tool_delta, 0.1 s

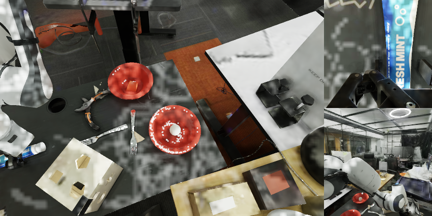R -479 610 129, -28 95 -11, -38 -1 93, 63. Camera 624, 0 89 45, 100 0 0

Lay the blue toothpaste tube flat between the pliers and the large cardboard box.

R506498498501500500504
